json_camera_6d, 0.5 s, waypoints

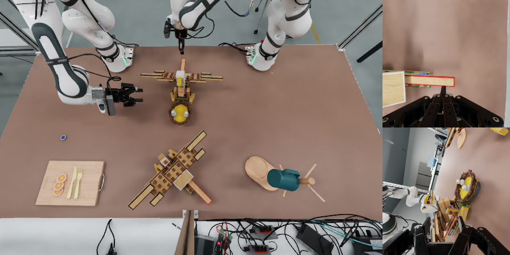R -270 -175 847, 93 -8 36, -23 64 74, 64. L -60 -500 1037, 0 44 90, 4 -90 44, 0. Camera 939, -2 -34 -94
{"right": {"position": [-0.270, -0.175, 0.847], "rotation": [0.293, 0.768, -0.570, -0.233, 0.636, 0.736], "gripper": 0.064}, "left": {"position": [-0.060, -0.500, 1.037], "rotation": [-0.999, -0.040, 0.018, 0.043, -0.897, 0.440], "gripper": 0.000}}

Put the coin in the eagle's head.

{"right": {"position": [-0.346, -0.151, 0.847], "rotation": [0.380, 0.669, -0.639, -0.343, 0.743, 0.575], "gripper": 0.064}, "left": {"position": [-0.057, -0.499, 1.069], "rotation": [-0.998, -0.051, 0.035, 0.060, -0.939, 0.338], "gripper": 0.000}}
